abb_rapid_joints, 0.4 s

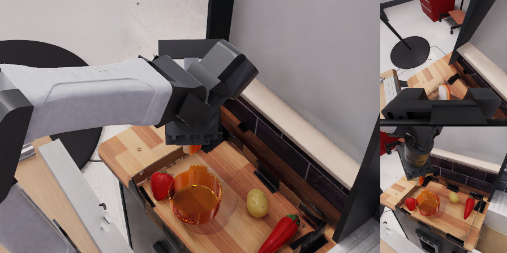R joints 2 78 50 -32 -33 -44, 297 76 87, 40 56 -72, 81 -58 0, 28. Camera -57 -381 784, 40 52 -76, 79 -61 0
MoveAbsJ [1.6,78.5,50.4,-32.2,-33.4,-43.6], vmax, fine, tool0;
g_MoveTo 28.1;

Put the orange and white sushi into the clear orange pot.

MoveAbsJ [-7.1,75.8,50.1,-44.3,-35.7,-57.3], vmax, fine, tool0;
g_MoveTo 0.0;
